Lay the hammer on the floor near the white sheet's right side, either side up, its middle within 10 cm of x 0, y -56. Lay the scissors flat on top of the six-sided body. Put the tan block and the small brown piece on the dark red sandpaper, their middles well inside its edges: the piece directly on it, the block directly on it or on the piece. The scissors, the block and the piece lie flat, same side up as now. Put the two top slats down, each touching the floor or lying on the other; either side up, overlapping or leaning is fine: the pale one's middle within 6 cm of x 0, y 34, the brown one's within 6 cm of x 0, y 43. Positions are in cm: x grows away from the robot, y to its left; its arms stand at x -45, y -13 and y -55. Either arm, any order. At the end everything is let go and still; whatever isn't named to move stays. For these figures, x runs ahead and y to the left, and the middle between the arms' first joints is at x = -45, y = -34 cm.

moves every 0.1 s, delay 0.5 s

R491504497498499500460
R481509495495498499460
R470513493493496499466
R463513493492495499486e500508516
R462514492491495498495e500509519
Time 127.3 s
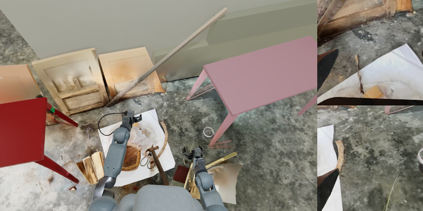C565 R558835332492559580600502509102e587778183 L457836395517559579598497481101e430791246

R462514492492494498500
R462515492491494498500
R462518491490495497500
R462517492491493496500
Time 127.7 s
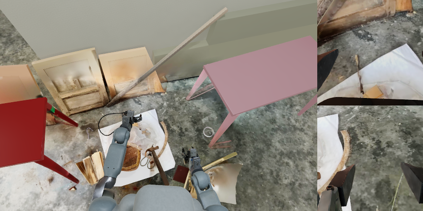C565 R550840329490566574599502512061e585780186 L457836395517559579598497481101e430791246

R461517492491492496500e532497567
R457520491490492496500
R453522490489490495500
R451524488489490495500e494499575
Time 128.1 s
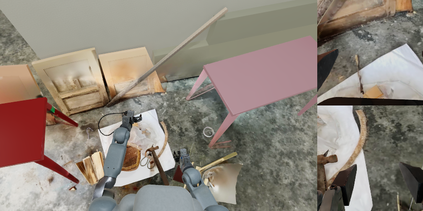C565 R535847325487576563598502518058e588783196 L457836395517559579598497481101e430791246

R453523491490490494500
R464518494493492495500
R475513497496494497500e485497537
R490508498498497498500e495496522
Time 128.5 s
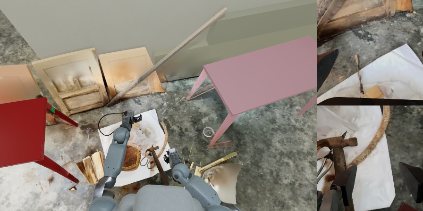C565 R518855321485586549596502527058e598783222 L457836395517559579598497481101e430791246

R499503501
R501501501
hold
hold
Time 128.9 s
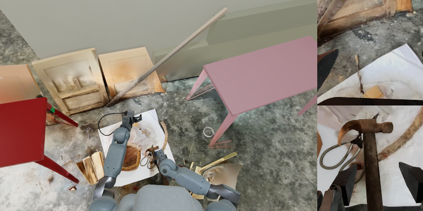C565 R500863316484592535593502538058e593783245 L457836395517559579598497481101e430791246

hold
hold
R501502499
R501503498
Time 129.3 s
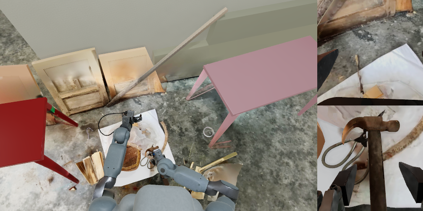C565 R499865316485593534592501539058e592782250 L457836395517559579598497481101e430791246

R503512494499500499500e506492513
R505521490e507490516
R508531490499498498500
R507539488
R506536491
R504530492e496497511
R501520496e497495515
R502514500
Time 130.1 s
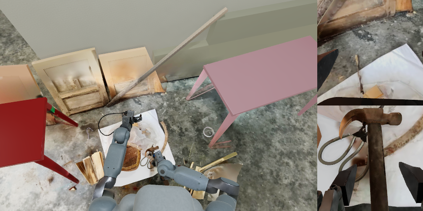C565 R499870313485593533592501539058e594780253 L457836395517559579598497481101e430791246

R500507500
R500503500
hold
hold
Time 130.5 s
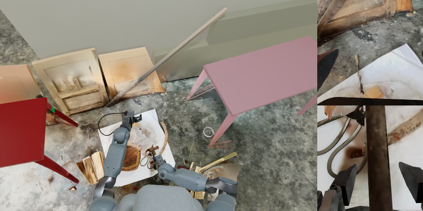C565 R501883310486594532592501540058e593780254 L457836395517559579598497481101e430791246

hold
R499500500500500500462
R500500500500500500462
R500500500500500500473
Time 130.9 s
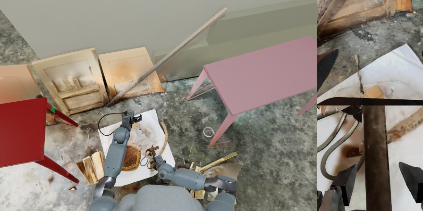C565 R501886310486594532592500540058e592780256 L457836395517559579598497481101e430791246

R500500500500500500487
R500500500500500500487
R500500500500500500487
R503489501
R507479503
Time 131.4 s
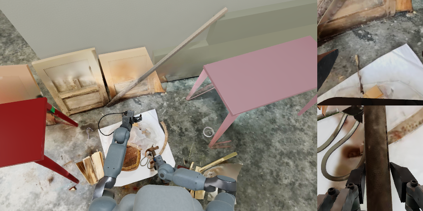C565 R501886310486594532592500540034e592779256 L457836395517559579598497481101e430791246

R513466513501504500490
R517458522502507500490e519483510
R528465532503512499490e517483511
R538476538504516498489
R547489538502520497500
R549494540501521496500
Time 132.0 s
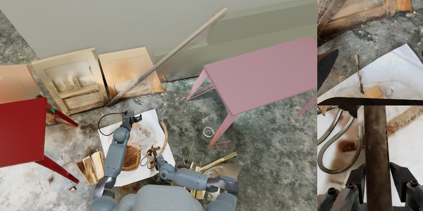C565 R505882310488594531592499539034e595778256 L457836395517559579598497481101e430791246

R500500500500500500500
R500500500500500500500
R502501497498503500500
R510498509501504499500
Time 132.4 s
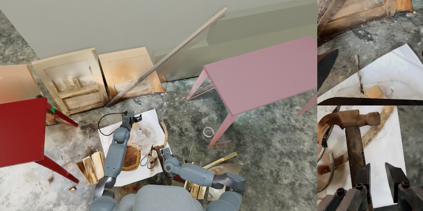C565 R518871322496594535598496521021e601773258 L457836395517559579598497481101e430791246

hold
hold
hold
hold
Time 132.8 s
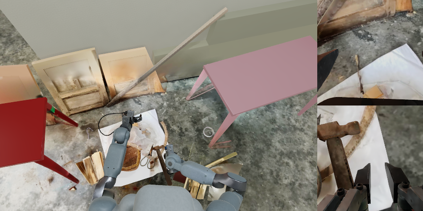C565 R524870326501594535599495511021e601773258 L457836395517559579598497481101e430791246

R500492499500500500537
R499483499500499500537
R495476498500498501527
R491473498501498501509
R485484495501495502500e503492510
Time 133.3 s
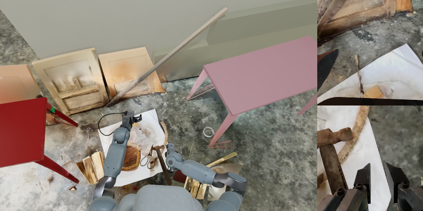C565 R525870328502593535599494509021e602773258 L457836395517559579598497481101e430791246

R479496492501493503500e501492512
R474506487501489503500
R466511482500486503500
R472513483500487502500
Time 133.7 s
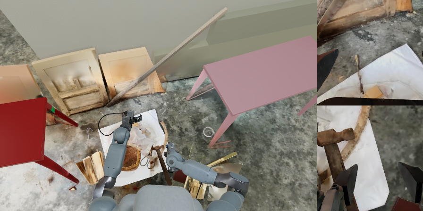C565 R525864327502594535599494510056e603772259 L457836395517559579598497481101e430791246

R481513489500490502500
R493508496500495500500e498495509
R499503500e499495508
R501500502
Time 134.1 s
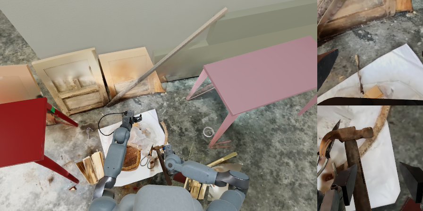C565 R515863323493593536597498522057e604770261 L457836395517559579598497481101e430791246

hold
hold
hold
R501505498
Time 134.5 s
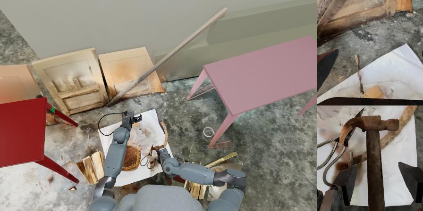C565 R508866319487593535594501533057e602770263 L457836395517559579598497481101e430791246

R501511494
R502521489498500500500
R502529484e496504498
R503533487
R503535488
R503530492
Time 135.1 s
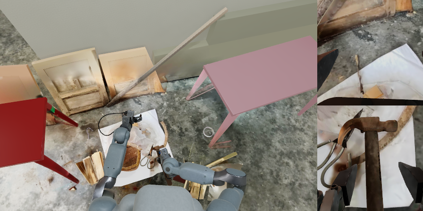C565 R509867319488592536594500533057e602770264 L457836395517559579598497481101e430791246

R502524494
R500516497
R500513497
R500507498
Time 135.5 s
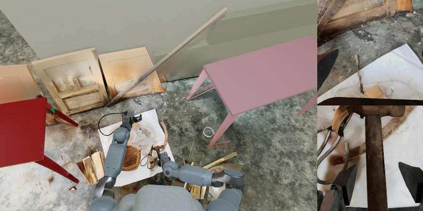C565 R509878315487593535594501533057e600771263 L457836395517559579598497481101e430791246

R500503498
R499501498
R499501498
R499501498
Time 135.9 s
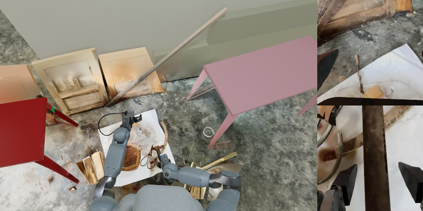C565 R510886314488593535594500533057e597774262 L457836395517559579598497481101e430791246

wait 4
R500500500499500500463
R500500500499500500463
R500500501500500500473
R501499502500500499488
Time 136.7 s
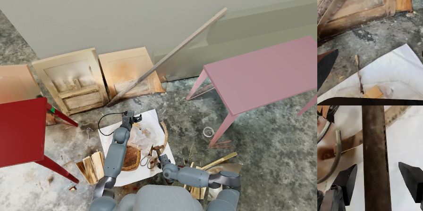C565 R510887313488593534594500533057e597774262 L457836395517559579598497481101e430791246

R501499502500500499488
R501499502500500500488
R501489502
R502479503
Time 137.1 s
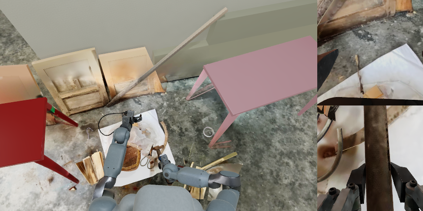C565 R509888312487593533594501534033e597774262 L457836395517559579598497481101e430791246

R505467510501503501490
R508460515502506501490
R521465526502510501490
R529473532502513501490
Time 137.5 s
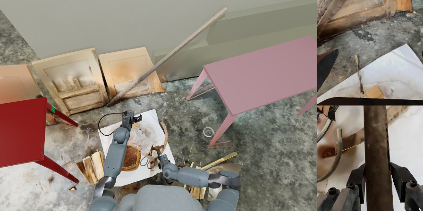C565 R510887312488594533594500534033e597774262 L457836395517559579598497481101e430791246

R540482540503517500490
R542488542502519501490
R545494542501520501490
R549496543502521500490e502503493
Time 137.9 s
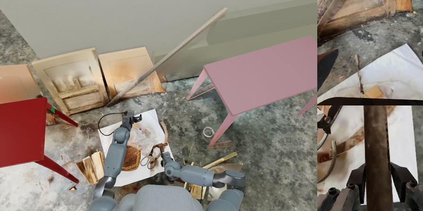C565 R516877316491594534596499527033e602770262 L457836395517559579598497481101e430791246

R550498542501521500490e499505494
R549502539500522500490
R545506535500519500490
R540508532500516501490
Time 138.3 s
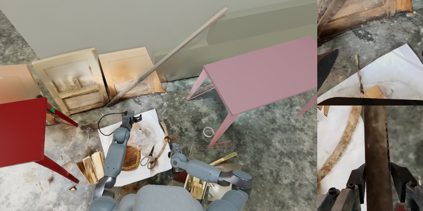C565 R532872329499593536600500503033e607767261 L457836395517559579598497481101e430791246

R530517525500511501490
R521525519500508500490
R510527510500504500490
R505523506
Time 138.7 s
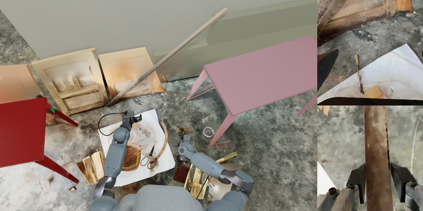C565 R553873345510593535596499474033e607768260 L457836395517559579598497481101e430791246

R502517502
R500513499e491508498
R499506501e494506497
hold
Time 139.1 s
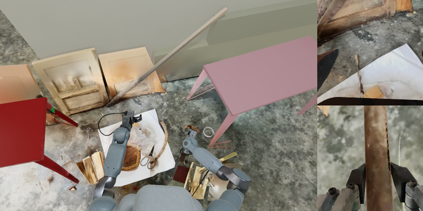C565 R564881353514594532592500460033e603770262 L457836395517559579598497481101e430791246

R498499501
R498498501
R498498501
R498498501
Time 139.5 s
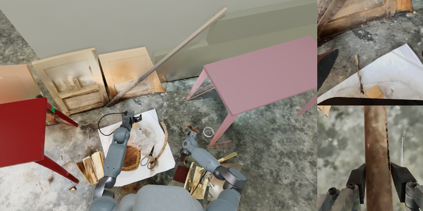C565 R565887354515593532591500459033e599772263 L457836395517559579598497481101e430791246

hold
hold
hold
hold
R500500500500501500520 L501502498499504500460
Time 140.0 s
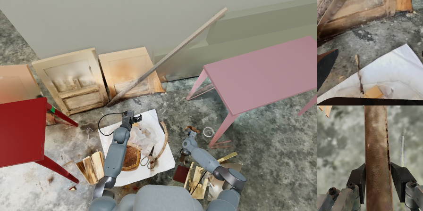C565 R565888354515593532591500459032e599773262 L457836395517559579598497481101e430791246

R500500500500501500520 L503505495497508501460
R501490500499500500516 L503508493496512502460
R501480499499500500505 L506509491495516502467e462484513
R506460506498500501500 L505510490494518503479e459479517
R509447508497499502500 L504510490494518505489
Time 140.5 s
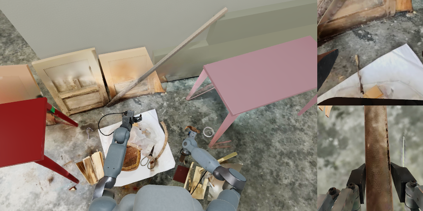C565 R565887354514593533591500459034e599772262 L458836395518560578598497480097e428791246

R514440516498499502500 L508512488494520505500
R515442516497499503500 L508513486494523505500
R513455514497500502500 L506514486493523507500
R512467512498500501500 L505514486493523508500
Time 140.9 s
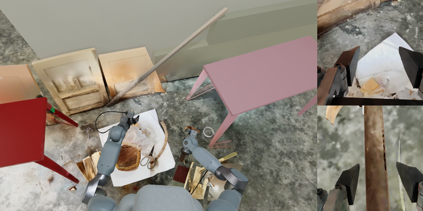C565 R565881354514594531591500459051e602770262 L460839391531565570592497462047e418786250

R505486505 L509513485494524507500e489474533
R504496502 L506513485495523508500
R501501498 L505513485495523509500
R501502498e504492505 L508512485495523509500
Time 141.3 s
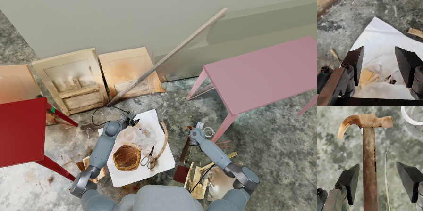C565 R571860358511596526592500460051e610763263 L464844385545573552576498435040e406777259

R501502498e505490506 L509512486496523509500
R502501499 L510512485496523509500
L509511484497522510500
L509510485498521510500
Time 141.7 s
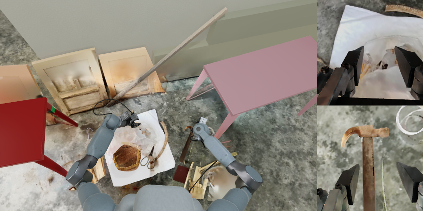C565 R573853361510596525592501460051e612759264 L468849378551581528550499413040e403768272

L507508488498516507500
Re504490506 L505506492498512505500
Re504490506 L500503497499506503500
R501499502
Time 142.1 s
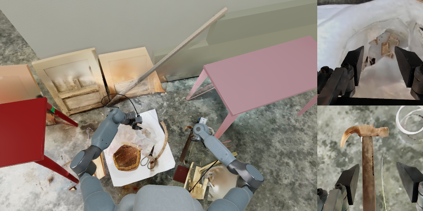C565 R573853360510596525592501460051e613757266 L472854371546589507518498402040e408762283

hold
hold
hold
hold
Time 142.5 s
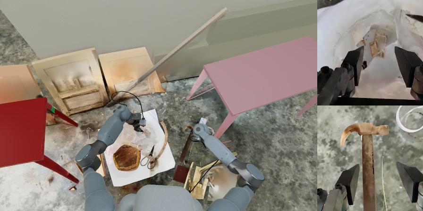C565 R573854360510596525592501460051e614756266 L474857366538592496497497400040e413759289

hold
hold
hold
L499504500500497500500
L499507500500494500500
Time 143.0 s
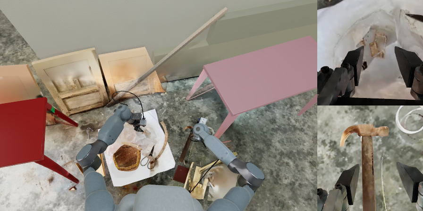C565 R573854360510596525592500460051e614755267 L474857366538593495496497400040e413759290

L498515500500490500500
L499520500500487500500
L499528499500487500500
L501532499500488499500
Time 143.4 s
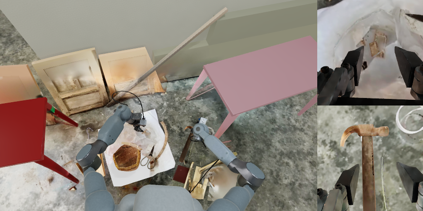C565 R573854360510596525592501460051e614755267 L474857367537593496497497400040e413759289

L501529498499492499500
L499524498499496500500
L500516501
L500512500
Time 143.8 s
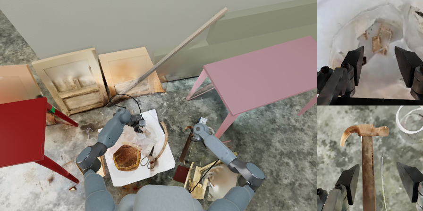C565 R573854360510596525592501460051e614755267 L472863367537593502512497401040e413762287

L499506500
L500503500
hold
hold
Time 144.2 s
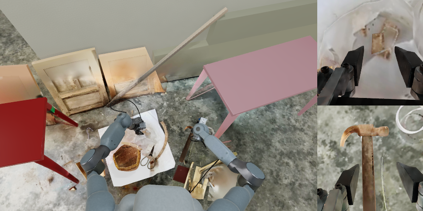C565 R573854360510596525592501460051e614755267 L473874367537593504521497402040e417766285

hold
hold
hold
hold
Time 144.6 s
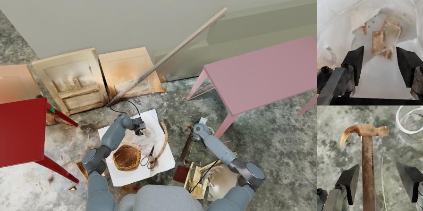C565 R573854360510596525592501460051e614755267 L472876367537593504521496402040e418767285

hold
L500501500500499500467
L500502500500499500467
L500501499500500500477
L500500500500500500491
L500500500500500500491
L500500500500500500491
L501490499
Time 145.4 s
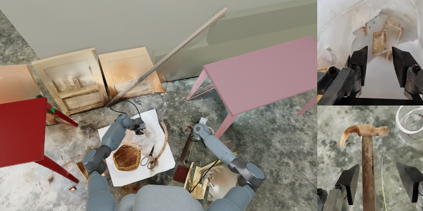C565 R573854360510596525592501460051e614755267 L472876367537593505522497402023e419767285

L503479499500499499490
L513472494501498497490
L522470489501497496490
L538480479502495494490
L550487474503493491490
L556496464501493490490
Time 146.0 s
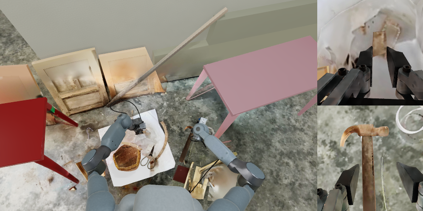C565 R573854360510596525592501460051e614755267 L472874367537593505522496403017e417767284

L556499464501492491490
L557501463501493491490
L556502460501494492490
L548504461500494495490
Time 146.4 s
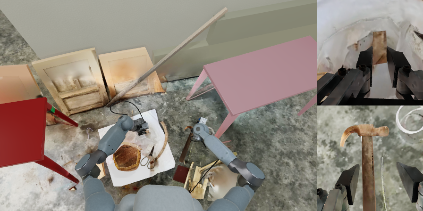C565 R573854360510596525592501460051e614755267 L482865362542590510530497405017e411769277

L546504462500494496490
L541504463500495498490
L538505462499495500490
L537505462498495502490
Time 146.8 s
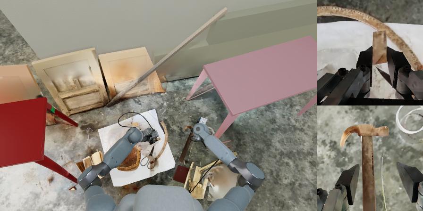C565 R573854360510596525592501460051e614755267 L503865348551585517540494409017e414779263

L537506458497495504490e481472556
L533510453498494509490e497475559
L537513441497494511490e520489541
L542514438496494511490e539503523
